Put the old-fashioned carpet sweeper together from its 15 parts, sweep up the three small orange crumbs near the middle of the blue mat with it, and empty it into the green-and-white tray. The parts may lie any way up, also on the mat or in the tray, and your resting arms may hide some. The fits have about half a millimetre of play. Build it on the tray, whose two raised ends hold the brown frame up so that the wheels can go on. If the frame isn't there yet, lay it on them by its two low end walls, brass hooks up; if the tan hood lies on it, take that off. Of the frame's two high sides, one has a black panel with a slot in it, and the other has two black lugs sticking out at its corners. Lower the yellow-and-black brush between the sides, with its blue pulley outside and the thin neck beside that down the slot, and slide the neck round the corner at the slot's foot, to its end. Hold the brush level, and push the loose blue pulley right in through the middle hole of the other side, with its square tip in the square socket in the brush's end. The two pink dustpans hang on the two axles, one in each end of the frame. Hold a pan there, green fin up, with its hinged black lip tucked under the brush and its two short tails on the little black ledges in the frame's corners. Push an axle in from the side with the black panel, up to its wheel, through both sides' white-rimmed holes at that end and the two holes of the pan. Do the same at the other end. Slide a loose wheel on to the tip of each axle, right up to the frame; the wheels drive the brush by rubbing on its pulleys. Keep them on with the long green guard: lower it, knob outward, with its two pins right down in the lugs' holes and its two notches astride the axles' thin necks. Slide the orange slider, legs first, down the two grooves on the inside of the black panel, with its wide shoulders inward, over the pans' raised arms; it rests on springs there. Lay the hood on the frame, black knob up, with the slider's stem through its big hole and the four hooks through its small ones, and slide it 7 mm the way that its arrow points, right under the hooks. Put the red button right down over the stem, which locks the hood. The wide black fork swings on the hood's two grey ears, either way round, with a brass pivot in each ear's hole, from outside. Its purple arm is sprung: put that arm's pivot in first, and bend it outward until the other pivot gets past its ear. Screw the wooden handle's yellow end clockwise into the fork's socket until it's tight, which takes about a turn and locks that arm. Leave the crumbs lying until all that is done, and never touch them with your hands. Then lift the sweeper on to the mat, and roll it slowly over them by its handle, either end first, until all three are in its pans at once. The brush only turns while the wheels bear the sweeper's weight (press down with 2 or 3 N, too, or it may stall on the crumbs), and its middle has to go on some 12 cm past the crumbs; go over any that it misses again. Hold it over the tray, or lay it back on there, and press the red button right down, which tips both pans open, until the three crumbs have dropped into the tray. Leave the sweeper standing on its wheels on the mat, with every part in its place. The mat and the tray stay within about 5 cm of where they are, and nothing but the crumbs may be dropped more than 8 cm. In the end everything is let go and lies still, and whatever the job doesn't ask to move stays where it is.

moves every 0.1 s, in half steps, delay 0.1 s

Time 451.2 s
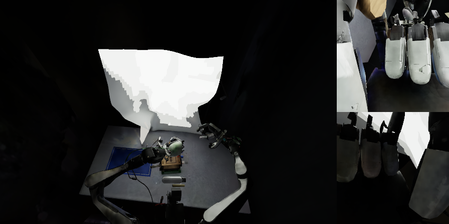C551 R560736391410465476526499404040 L507725365495595530599500515018

L499502501
hold
hold
hold
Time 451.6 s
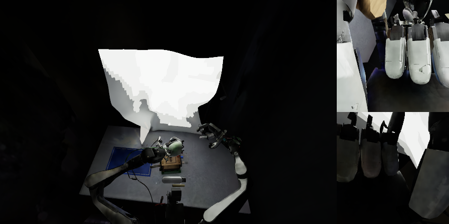C551 R560736391410465476526499404040 L507726365495595529599500516018

hold
hold
hold
hold
